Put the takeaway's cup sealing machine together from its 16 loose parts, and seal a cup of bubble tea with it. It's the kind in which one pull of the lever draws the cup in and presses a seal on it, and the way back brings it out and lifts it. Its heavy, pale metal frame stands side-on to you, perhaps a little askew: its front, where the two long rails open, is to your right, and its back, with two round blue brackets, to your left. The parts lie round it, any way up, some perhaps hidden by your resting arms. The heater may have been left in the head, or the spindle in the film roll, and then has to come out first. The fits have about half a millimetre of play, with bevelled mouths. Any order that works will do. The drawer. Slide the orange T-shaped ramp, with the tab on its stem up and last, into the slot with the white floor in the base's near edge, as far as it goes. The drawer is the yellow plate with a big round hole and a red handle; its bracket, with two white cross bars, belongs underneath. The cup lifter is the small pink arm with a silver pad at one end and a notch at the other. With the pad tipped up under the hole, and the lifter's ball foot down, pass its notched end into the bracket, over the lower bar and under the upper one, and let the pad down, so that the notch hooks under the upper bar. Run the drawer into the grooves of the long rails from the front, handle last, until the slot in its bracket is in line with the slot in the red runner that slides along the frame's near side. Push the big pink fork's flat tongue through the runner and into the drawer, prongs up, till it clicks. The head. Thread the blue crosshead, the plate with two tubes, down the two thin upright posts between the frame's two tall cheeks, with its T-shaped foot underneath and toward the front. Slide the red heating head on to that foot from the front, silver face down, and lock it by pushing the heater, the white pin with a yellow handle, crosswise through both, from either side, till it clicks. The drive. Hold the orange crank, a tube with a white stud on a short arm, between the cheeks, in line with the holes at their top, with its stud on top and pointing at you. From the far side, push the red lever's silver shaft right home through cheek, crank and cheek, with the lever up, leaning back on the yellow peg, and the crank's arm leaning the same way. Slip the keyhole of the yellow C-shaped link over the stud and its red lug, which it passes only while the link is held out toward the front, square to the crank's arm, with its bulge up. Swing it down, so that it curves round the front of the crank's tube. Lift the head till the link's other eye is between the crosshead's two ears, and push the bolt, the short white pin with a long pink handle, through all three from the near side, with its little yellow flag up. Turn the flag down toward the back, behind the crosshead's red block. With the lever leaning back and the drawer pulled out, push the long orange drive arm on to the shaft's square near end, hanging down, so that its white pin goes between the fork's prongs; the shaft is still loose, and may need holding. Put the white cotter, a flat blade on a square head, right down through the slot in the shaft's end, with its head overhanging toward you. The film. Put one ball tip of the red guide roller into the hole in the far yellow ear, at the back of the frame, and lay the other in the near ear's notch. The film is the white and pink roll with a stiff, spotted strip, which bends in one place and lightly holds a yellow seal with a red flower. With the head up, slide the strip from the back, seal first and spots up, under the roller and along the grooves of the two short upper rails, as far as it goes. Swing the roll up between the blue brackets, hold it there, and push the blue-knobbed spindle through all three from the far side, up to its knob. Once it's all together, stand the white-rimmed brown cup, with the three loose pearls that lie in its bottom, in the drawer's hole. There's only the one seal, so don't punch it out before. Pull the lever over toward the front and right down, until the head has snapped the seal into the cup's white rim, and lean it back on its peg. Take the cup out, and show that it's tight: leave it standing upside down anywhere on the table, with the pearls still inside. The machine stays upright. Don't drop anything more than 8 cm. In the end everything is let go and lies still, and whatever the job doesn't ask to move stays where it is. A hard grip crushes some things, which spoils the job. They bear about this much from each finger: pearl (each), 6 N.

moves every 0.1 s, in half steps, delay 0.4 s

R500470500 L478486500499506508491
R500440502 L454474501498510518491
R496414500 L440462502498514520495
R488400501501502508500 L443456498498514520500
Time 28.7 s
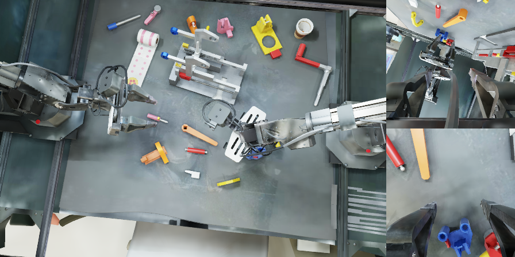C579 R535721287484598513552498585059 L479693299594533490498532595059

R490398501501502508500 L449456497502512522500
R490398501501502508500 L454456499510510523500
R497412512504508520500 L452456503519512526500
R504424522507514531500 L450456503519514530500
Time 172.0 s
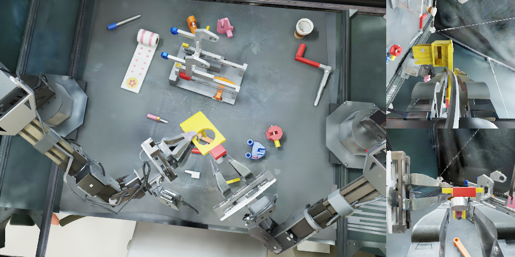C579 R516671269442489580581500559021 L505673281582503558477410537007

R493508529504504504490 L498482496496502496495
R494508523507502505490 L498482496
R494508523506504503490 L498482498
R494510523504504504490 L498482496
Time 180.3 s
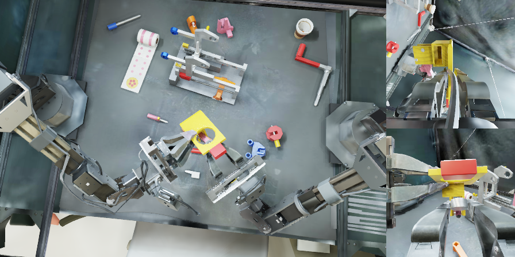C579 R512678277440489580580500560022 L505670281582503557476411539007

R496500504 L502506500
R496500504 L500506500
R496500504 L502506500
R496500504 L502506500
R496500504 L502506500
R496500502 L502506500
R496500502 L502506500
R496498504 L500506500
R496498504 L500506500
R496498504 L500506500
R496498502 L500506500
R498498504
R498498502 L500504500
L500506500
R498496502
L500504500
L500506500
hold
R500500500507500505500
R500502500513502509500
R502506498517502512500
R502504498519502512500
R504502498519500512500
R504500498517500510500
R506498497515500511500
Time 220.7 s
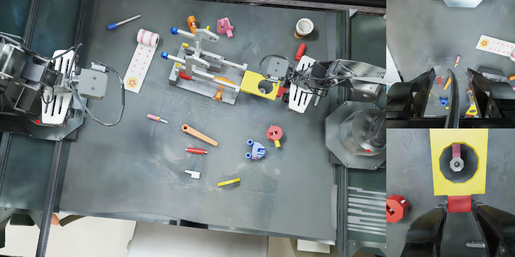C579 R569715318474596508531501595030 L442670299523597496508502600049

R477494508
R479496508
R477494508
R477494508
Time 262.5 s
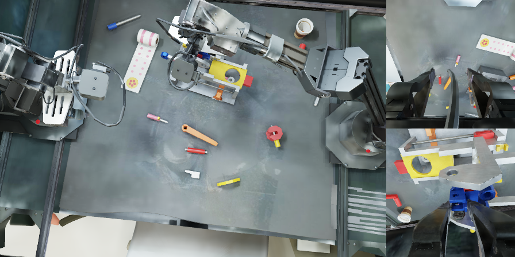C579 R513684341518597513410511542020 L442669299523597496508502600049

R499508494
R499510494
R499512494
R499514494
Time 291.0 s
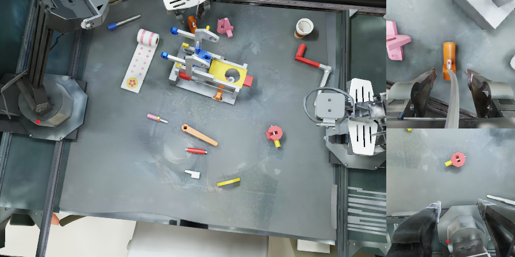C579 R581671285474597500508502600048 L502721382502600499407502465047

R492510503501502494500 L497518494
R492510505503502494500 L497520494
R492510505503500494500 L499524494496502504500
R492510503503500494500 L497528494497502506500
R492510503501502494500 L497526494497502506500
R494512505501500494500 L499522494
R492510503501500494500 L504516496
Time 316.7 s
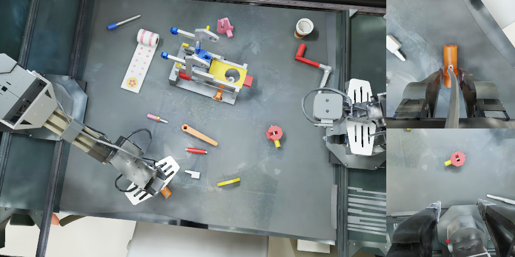C579 R580672285475597501509502600048 L479725253501600496423499436022

R494506503
R494506503
R494506503
R494506503 L502496498
R494506505 L502496498
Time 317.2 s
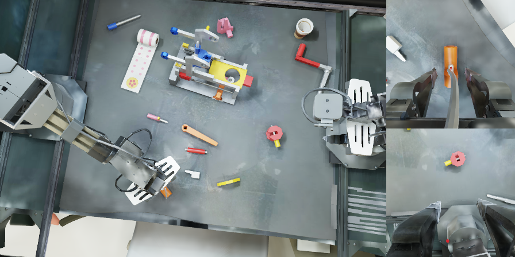C579 R580672285475597500509502600048 L479725253501600496423499436043

R494506503 L504496498
R494506503
R494506503 L504498498
R494506503 L502498498
R494506503 L504498498
R494506503
R494506503
R494506503 L504496498
R494506503 L502498498
R494506503
R494506503
R496504502
R496504504
R496502502
R496504504
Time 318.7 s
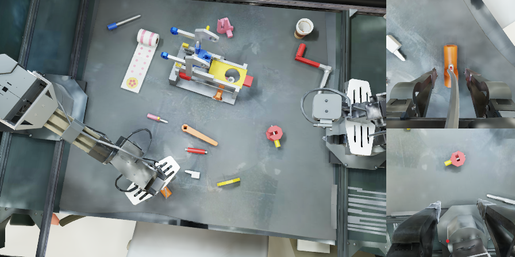C579 R580672285476597501509502600048 L479725253501600497423499436043

R496504502
R496502504
R496502502
R496502502
R496504504
R496504502
R496504502
R496504502
R496502502
R496502504 L500484500
R496504504 L498470500
R506522523501504492487 L500462502
R517538547501508488487 L502462500
R522550562498510484493 L502466500498502498500
R517538547497508488500 L502474502
R519538544497508488500 L497474506500510498500
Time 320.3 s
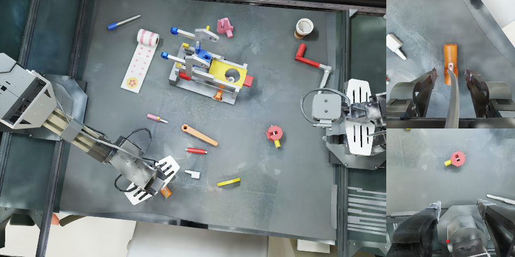C579 R580673286477597501508501600044 L478722253501600497423498436043

R521546550496508484500 L493472513502520496500
R526554562496510482500 L488472519502526496500
R519540544497508486500 L490482517502518498500
R518538542497508488500 L486486520504518500494
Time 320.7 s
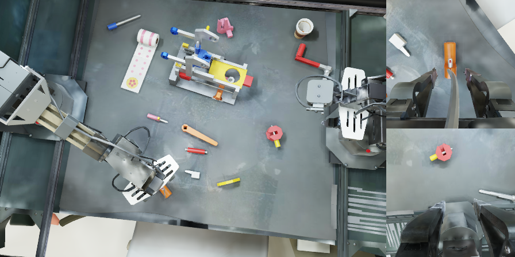C579 R584679295483599501512501599036 L478718253501600497422499438043

R521546548497506486500 L482484522504522500494
R526552562496510484500 L483482526504528500500
R521540544497510486500 L486486522504518500500
R523540544497508486500 L486488522504518500500
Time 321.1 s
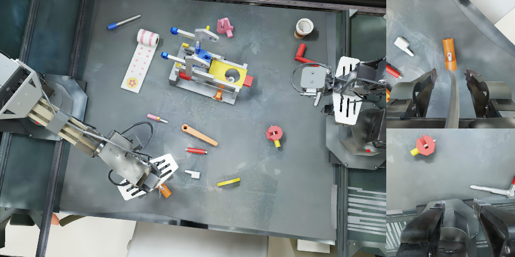C579 R587686304491600500516501599036 L477714255503600497414501449042

R525544550497506486500 L482486522504524500500
R530552563496510484500 L482482524504528500500
R523538544497508488500 L486488522504518500500
R522538542497506486500 L484490522506518499511
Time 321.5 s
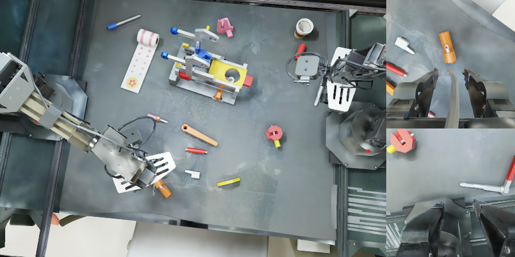C579 R590693312498600499521501598036 L475711258504600498408503461039

R525544550496506484500 L482488524506522499511
R532552561496510482500 L482484524506528497506
R523536544499508488500 L486490518504520500500
R523536544497506488500 L484490520504520500500
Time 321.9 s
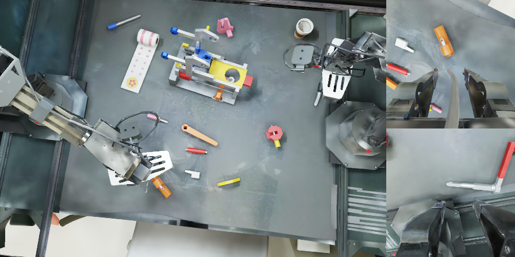C579 R594700321505600498525501597036 L473708261505600499404504473042

R523540552497506488500 L482488522504522500500
R529546565499508486500 L481484526506526499500
R519532548499506490500 L486492522504518500500
R519532548499506490500 L486492522504520500500
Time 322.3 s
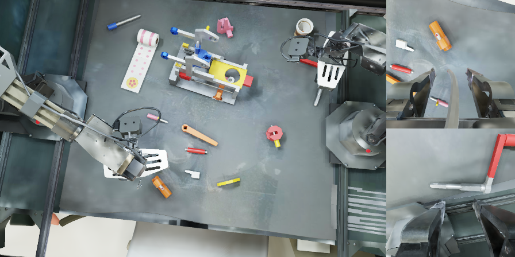C579 R598707329514599496529500596036 L471705263506600500401506487048

R522538556499506488500 L484490524506524499500
R529546565498508484500 L483486526506528499500
R521532548499506490500 L486492520504518502500
R511514525 L483488526506524499500
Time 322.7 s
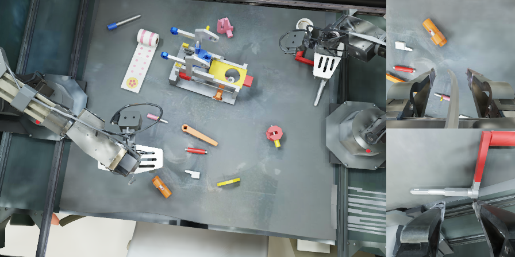C579 R602714338520598494533499594036 L468703266507600501400507501048

R503502510 L479482530508534499500
R503498506 L475476535508542497500
R503498506 L474476537508542499500
R501498506 L474476537508542497500
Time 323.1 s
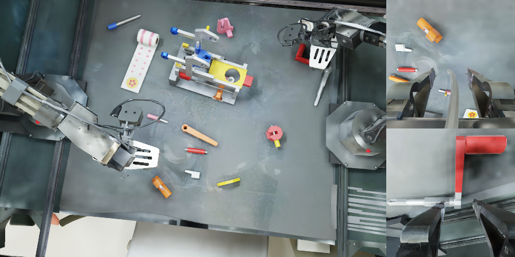C579 R605720346526596492536498593036 L466699269509600502402508516048

R503498506 L474476539510542497500
R502498504 L474478539510542499500
R503498506 L476478539510542499500
R502498504 L474478537508542499500
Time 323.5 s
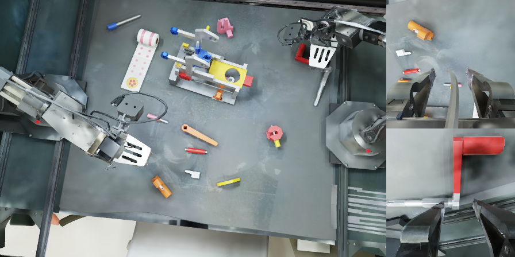C579 R605720346526596492536498593036 L462694274512599502410510542048

R502498504 L474478537508542497500
R502498504 L476478537510542497500
R503498506 L476480537510542499500
R502498504 L476480537510542499500
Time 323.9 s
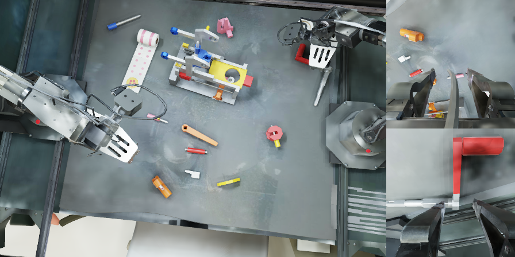C579 R605720346526596492536498593036 L458688280515599502425510565048

R500498504 L477478534508542499500
R500498504 L475480535508542499500
R500498504 L477480532508540499500
R500498504 L477478532508540499500
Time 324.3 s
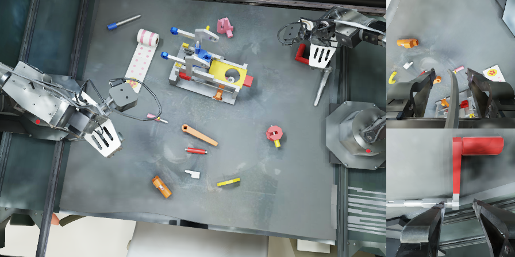C579 R605720346526596492536498593036 L453683285518598501445509583048

L477480530508542499500
L486492522506526501500
L488492517506524501500
L488492517506526501500
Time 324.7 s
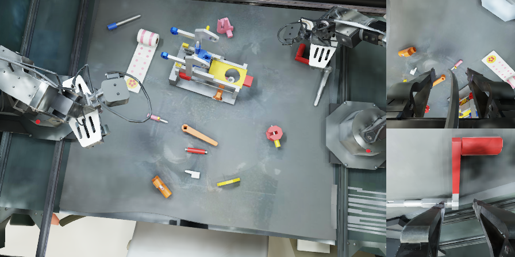C579 R605720346526596492536498593036 L449677291521598500470507595048

L488490519506526501500
L495494513504514502500
L497496508502512502500
L499496506502514502500
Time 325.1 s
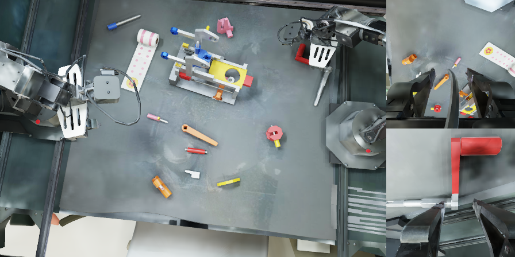C579 R605720346526596492536498593036 L445674294522598499488504599048

L499494508504514500500
L501494508504514500500
L501492508504514500500
L501492508502514500500
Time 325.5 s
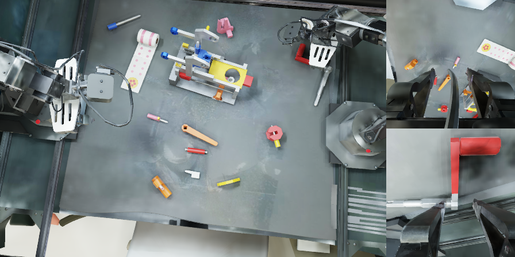C579 R605720347526596492537497593036 L443672297522598498498503600048

L501494506502510502500
L504498502
L506500497
L508500499
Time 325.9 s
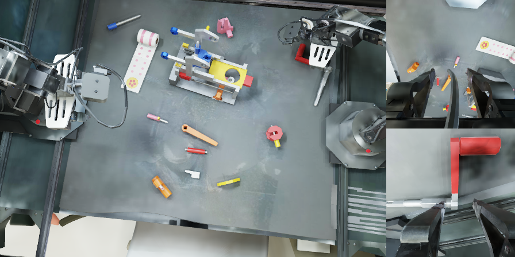C579 R605720347526596492537497593036 L442671298523597498506501600048

L508500499
L508500497
L508500497
L510502497
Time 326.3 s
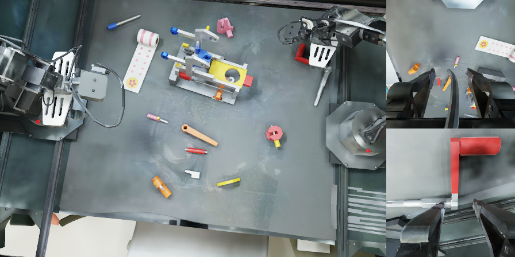C579 R605720347526596492537497593036 L442670299522597498508501600048

L510502497
L510502497
L508502497
L508502497
L508500497
L508502497
L510502497
L510502497
L508502497
L508500497
L508502497
L510502497
L508502497
L508500497
L510502497
L508500497
L508500497
L508502497
R502504498 L508500497
R506508495 L508502497
R505508493 L508500497
R511512491498500496500 L508502497
R511514489 L510500497
R511512489 L508502497
R511514487 L508502497
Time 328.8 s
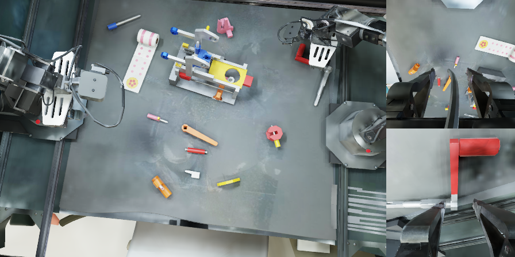C579 R605721347526596493537497593036 L442670299522597498508501600048

R511514487500502498500 L510500497
R511514487 L508500497
R507508491 L510502497
R507506491 L510502497
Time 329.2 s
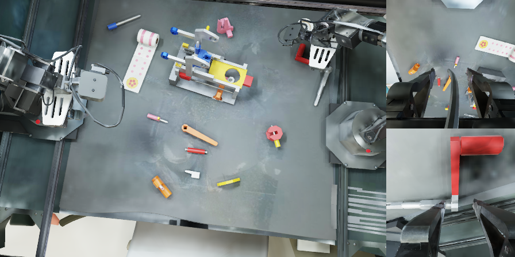C579 R606722346527596493537497593036 L442670299522597498508501600048

R507506491 L508502497
R505504493 L508502497
R505504493 L508502497
R505504493 L508500497
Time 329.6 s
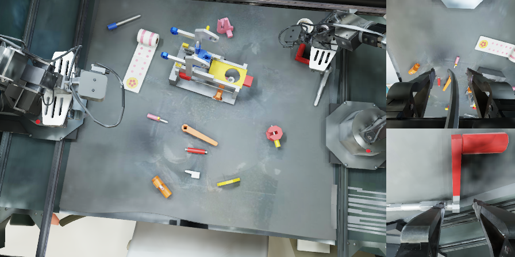C579 R607723345527596493537496593036 L442670299523597498508501600048

R505504491 L508502497
R505504493 L508502497
R505504493 L508502497
R505504491 L506502497
R503504494 L506502497
R505504493 L506502497
R505504493 L508502497
R505504491 L508502497
R505504493 L506502497
R505504493 L506502497
R503504494 L508502497
R505504493 L506502497
R505504493 L506502497
R505504493 L508502497
R503504494 L508502497
R505504493 L506502497
R505504493 L506502497
R505504493 L508502497
R505504491 L506502497
R507510493 L506502497
R507514493 L506502497
R507514493 L508502497
R507514493 L506502497
R507514493 L508502497
R507514493 L506502497
R507514493 L506502497
R507516493 L506502497
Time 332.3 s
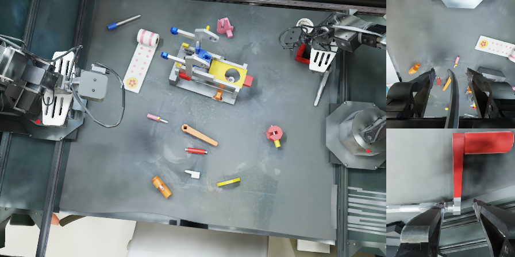C579 R607725345527596493537496593036 L442670299523597498508501600048

R508514495 L506502497
R509514493 L506504497
R509514493 L508502499
R507512493 L508504497
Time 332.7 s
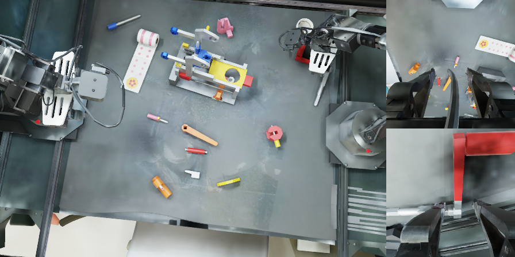C579 R608727345527596493537496593036 L442670299523597498508501600048

R505508493 L506502497
R503506494 L506502497
R503504494 L508502497
R504504496 L506504497
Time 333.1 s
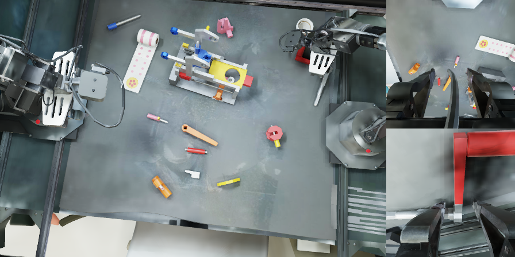C579 R609729345527596493537496593036 L442670299523597498508501600048

R504504496 L506502497
R503504494 L506502497
R505504493 L506502497
R503504494 L506502497
R503504494 L506502497
R500500500 L504502500
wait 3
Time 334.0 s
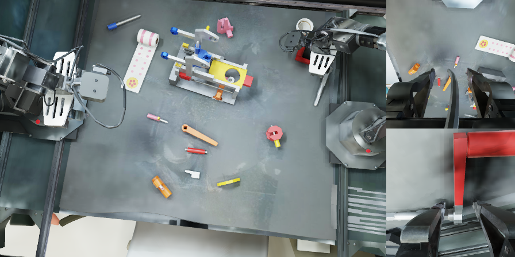C579 R609729345527596493537496593036 L442670299522598498508500600048

R502502500500500500463
R500502498500500500463
R500500500500500500478
R502500498500500500489
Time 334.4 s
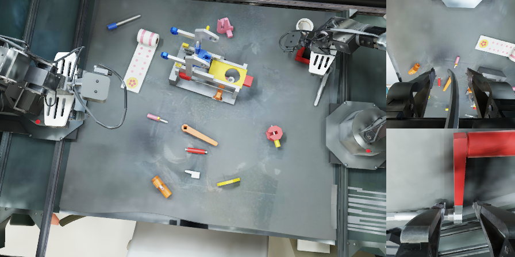C579 R609729345527596493537496593036 L442670299522598498508500600048

R502500498500500500489
R502500498500500500489
hold
hold
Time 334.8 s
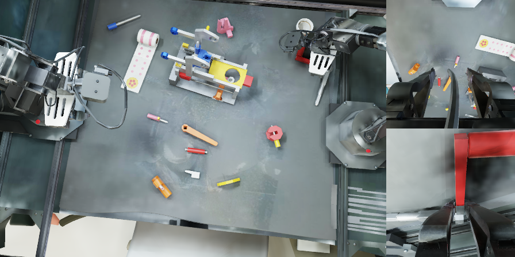C579 R609729345527596493537496593011 L443670299522598498508500600048

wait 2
R500480498 L510498499494496484480
R500462500 L520496496489490471480
R483444488499504506490 L526498497484486463488
R460436480495510513490 L528500497484486463500
R465454487497508510490 L518504500490490477500
R452460481495508515490 L514504501492492483500
R439460472496510519490 L514506501490492483500
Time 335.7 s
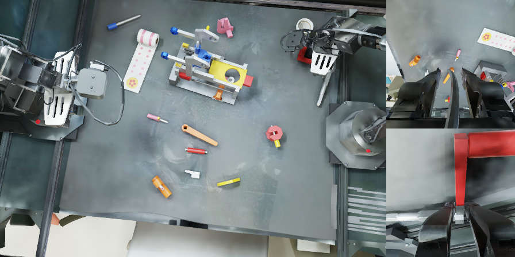C579 R609725343527596491539497592011 L446669298536593493505505600029

R426452465494514521490 L518504500490490479500
R443464476496510517490 L512506501492492485500
R443464476496510517490 L512504499492494485500
R437460470494514519490 L516506498490492483500
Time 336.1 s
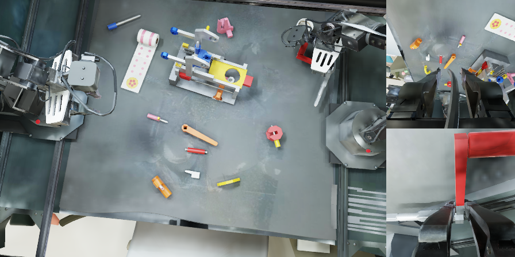C579 R603718339519597486546504589011 L450668297550586489501512599029

R426452463494516523490 L520506498488490479500
R443464476496510519490 L514506499492494485500
R443462476496510519490 L514506499492494485500
R436458468494512519490 L518504498490494483500
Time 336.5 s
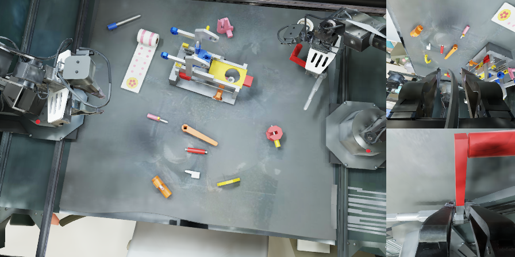C579 R594713333509598480553512584011 L452668297560579487497518598029

R426450461494514523490 L522502496488492479500
R443462472496508517490 L516506498490494485500
R441462474496510519490 L516506498491496487500
R435456468494512521490 L520506498488494483500
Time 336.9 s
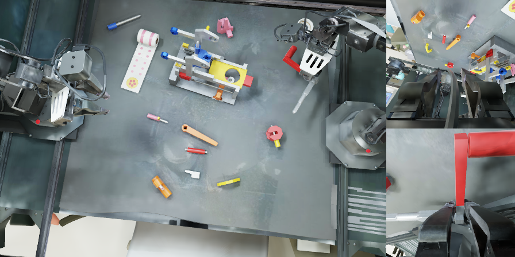C579 R586707327498597476559521578011 L456667297569571486495524597029

R426448461492514525490 L524504498486492481500
R443460470496508519490 L518506498491494487500
R443460472496510519490 L520504498491496487500
R434454466494512521490 L522506498486494483500
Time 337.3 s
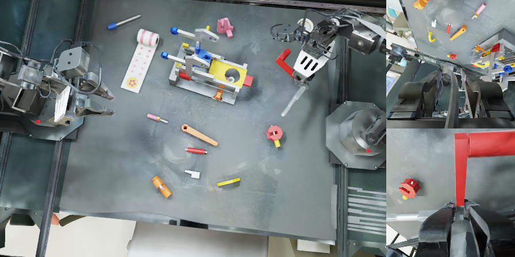C579 R577702322487595472564530571011 L459666297577561484494532595029

R422446460494514525490 L526506497482492482500
R441458470496508521490 L518506498489496487500
R441456470496510521490 L520506500489496487500
R435452468494514523490 L526506497486494485500
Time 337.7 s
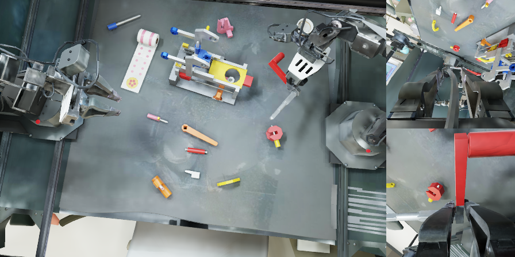C579 R568697316476592470567539564011 L463666296584552482494540591029

R424444459494514525490 L530506497484494483500
R441456470496508521490 L520508496491498489500
R442456468496508521490 L522508498489498489500
R436450466494512523490 L528508497485496487500
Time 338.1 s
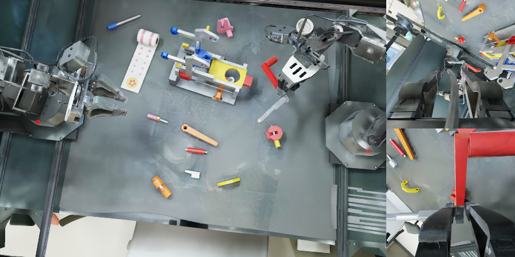C579 R559692310464588469569547555011 L467664296590540482495550587029

R425442457495514527490 L532504497480496484500
R442454468496508521490 L522508498487498489500
R442452466496508521490 L522508496487498489500
R436446464494512523490 L528506495483500488500
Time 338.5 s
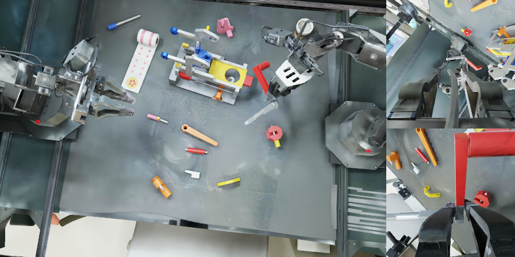C579 R551686305454583469568556547011 L472663295593530480499558582029

R425438455495514527490 L534506495478500486500
R444450465496508521490 L522508498485500491500
R444448467496510521490 L522506498485500491500
R438444464494514523490 L526504495483502490500
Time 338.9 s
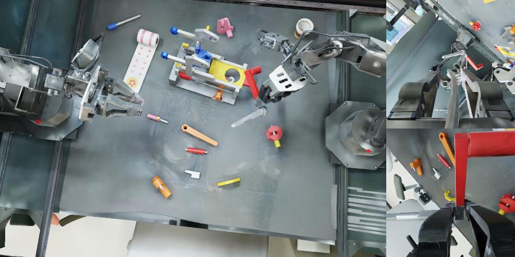C579 R542681299443577470567564538011 L477662295596519479503566575029

R427438455493514527490 L532506495479502488500
R446448463496508522490 L522506496485502491500
R446450465496510521490 L520506498485504491500
R438444464494514523490 L524506496481506490500
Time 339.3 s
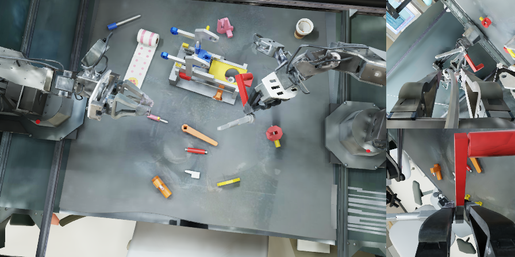C579 R533676294434570473564571529011 L482662294597510478508573567029

R429438455495514527490 L528502497479506488500
R446452465498508520490 L518504496485504493500
R446452465496508521490 L518500496483506492500
R440448464496512521490 L522496496479506490500
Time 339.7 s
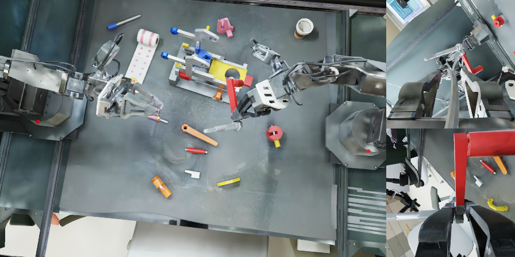C579 R524669288425562477558579520011 L487661294597501475514580558029

R434442458494514525490 L526492497479508488500
R448452461498506520490 L520492496485506489500
R470464477501502514490 L526488495480508486500
R485474489503500508490 L533488493472512485500
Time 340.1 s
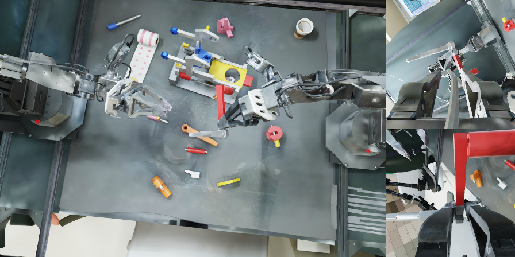C579 R515664283418553481552585510011 L491662293596493473520586548029

R489478493503498508490 L524488498478510486500
R489478491503496506490 L520488498480510486500
R491480491503496506490 L520488498480510486500
R491480491503496506490 L520488496480512486500
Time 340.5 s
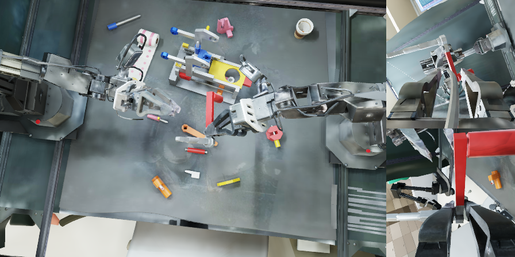C579 R510661279414548485548588506011 L496661292594483470528590535029

R491478491503496506490 L514490497487508489500
R491478493503498506490 L510490497489508491500
R491478493503498506490 L510490497487508491500
R491480493503498506490 L510488499487508489500
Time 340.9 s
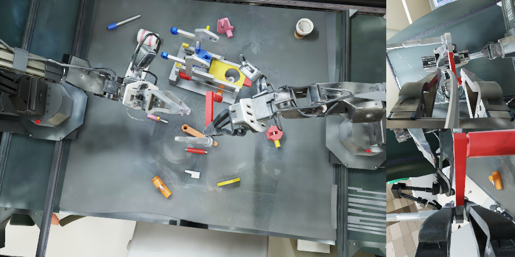C579 R510660279414548484547588507011 L501660292590472467536591521029

R493478491503496506490 L510488499487508489500
R491478491503496506490 L510490497487508489500
R491478491503498506490 L504490500491506491500
R491478491503498506490 L500490498495502494500
